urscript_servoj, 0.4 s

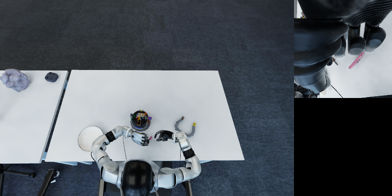R joints -18 -61 22 -13 42 45 52, 222 -88 156, -33 92 19, 66 37 -65, 24, tips -40 76 129, -38 112 129, -32 75 77, -47 78 73, -57 81 60. L joints -43 43 -60 1 84 -32 64, 201 -37 164, -2 -76 -65, -59 -52 62, 4, tips 16 86 126, 12 104 125, 14 81 76, 29 84 75, 42 84 66. Camera -6 -28 1121, 48 2 -88, 8 -100 2
servoj([-0.3099, -1.0586, 0.3796, -0.2330, 0.7388, 0.7900, 0.9092]) # right
rq_move(183) # right
set_thumb([-0.040, 0.076, 0.129]) # right
set_index([-0.038, 0.112, 0.129]) # right
set_middle([-0.032, 0.075, 0.077]) # right
set_ring([-0.047, 0.078, 0.073]) # right
set_little([-0.057, 0.081, 0.060]) # right
servoj([-0.7529, 0.7511, -1.0512, 0.0168, 1.4614, -0.5650, 1.1166]) # left
rq_move(244) # left
set_thumb([0.016, 0.086, 0.126]) # left
set_index([0.012, 0.104, 0.125]) # left
set_middle([0.014, 0.081, 0.076]) # left
set_ring([0.029, 0.084, 0.075]) # left
set_little([0.042, 0.084, 0.066]) # left

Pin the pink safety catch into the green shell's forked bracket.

servoj([-0.3967, -1.0016, 0.4432, -0.2331, 0.7547, 0.9116, 0.9162]) # right
rq_move(169) # right
set_thumb([-0.040, 0.076, 0.128]) # right
set_index([-0.038, 0.112, 0.128]) # right
servoj([-0.7447, 0.7515, -1.0510, 0.0240, 1.4595, -0.5646, 1.1172]) # left
rq_move(255) # left
set_thumb([0.016, 0.086, 0.127]) # left
